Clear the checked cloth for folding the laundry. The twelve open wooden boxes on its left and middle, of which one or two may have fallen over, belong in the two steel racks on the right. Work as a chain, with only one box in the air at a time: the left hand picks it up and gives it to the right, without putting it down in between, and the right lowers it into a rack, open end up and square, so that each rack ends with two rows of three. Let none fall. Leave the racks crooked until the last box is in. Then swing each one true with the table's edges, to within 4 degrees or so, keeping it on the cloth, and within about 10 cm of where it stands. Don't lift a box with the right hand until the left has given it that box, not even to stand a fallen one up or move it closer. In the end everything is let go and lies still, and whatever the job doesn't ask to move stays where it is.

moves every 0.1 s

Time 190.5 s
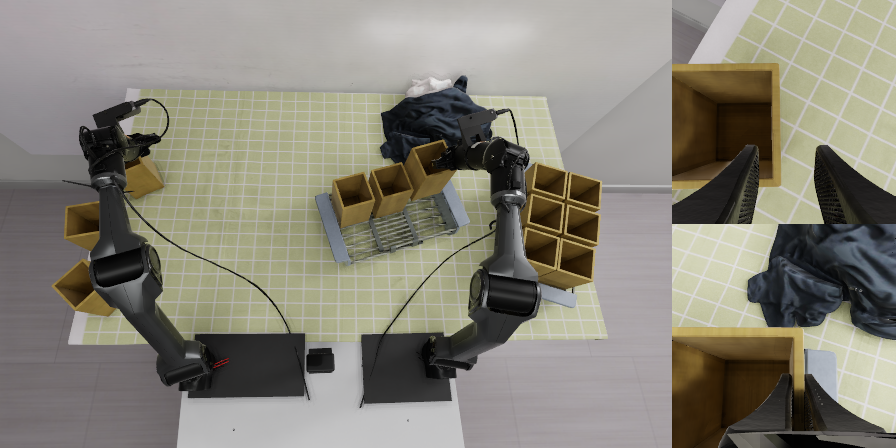C569 R575697366484584551595500530006 L380703370480588544590498545030

R505504496 L494504501
R504502497 L496502500
R504501498 L497501499
R504500498 L498500499
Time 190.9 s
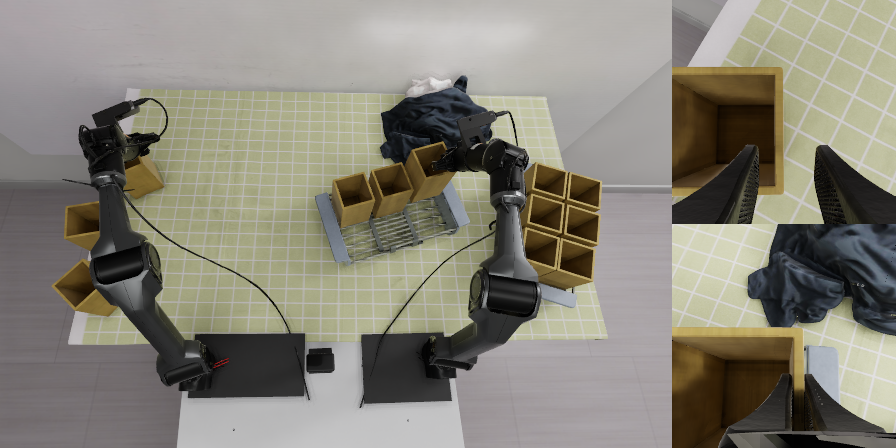C569 R575698366484585550596500529006 L379704370480588544589497545030

R504500499 L498500498
R504500499 L497501498
R504500499 L498501499
R503500499 L498500499
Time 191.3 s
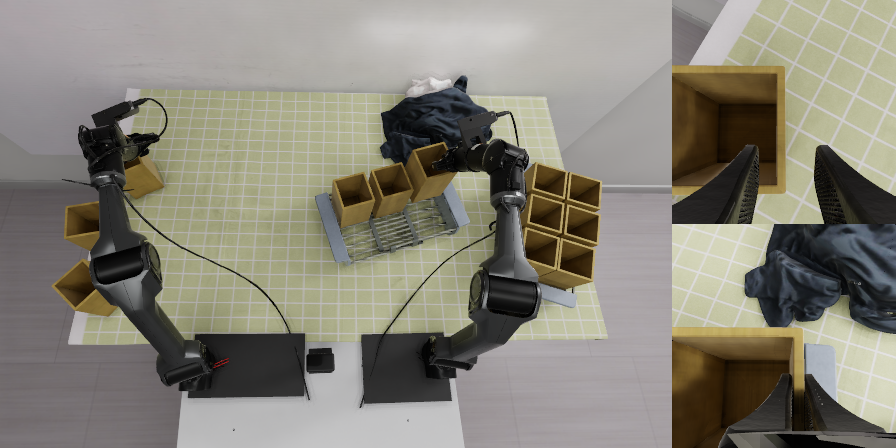C569 R576698366486585550596499529006 L379704370480588543589498546030

hold
hold
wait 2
R500502501 L498509503500499501500
R500503502 L495518506
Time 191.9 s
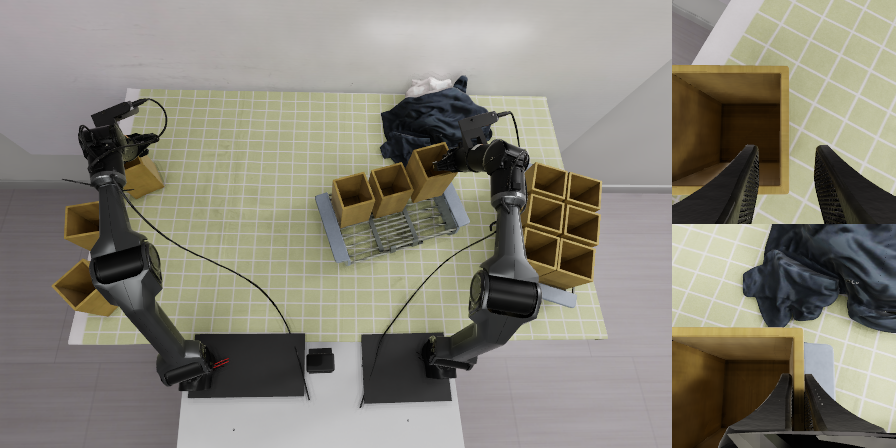C569 R576698366486585551596499528006 L378705370479588543589499546030

R501506503 L493525511
R501508503 L493530514
R500511503 L494527513
R500512503 L495521511
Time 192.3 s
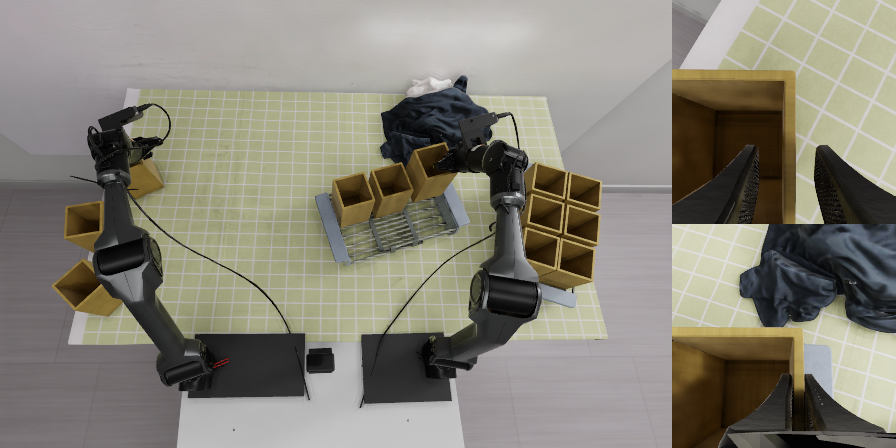C569 R576699366487585551596498527006 L376714373479589541588499547030

R499518505 L496513509
R498523507 L497507508
R497527506 L498502506503500501500
R496527505 L498498505503500501500
